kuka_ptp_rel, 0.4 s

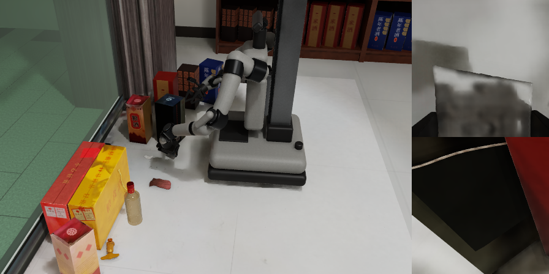R joints 41 37 33 -123 32 26 -56, 407 -281 194, 64 65 -41, 55 -76 -34, 90. L joints -24 37 -48 -82 -24 -3 -63, 445 113 98, -15 -36 -92, -93 38 0, 53. Torso joints 45. Base. Camera 87 1803 1379, 9 -82 -56, -99 -10 0

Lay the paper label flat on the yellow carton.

R: PTP_REL {A1 0.55, A2 -0.80, A3 -0.06, A4 -0.10, A5 -1.17, A6 -3.35, A7 -4.24}
L: PTP_REL {A1 -3.85, A2 6.63, A3 3.64, A4 -12.06, A5 12.97, A6 26.95, A7 3.17}
L: GRIP(48.5)
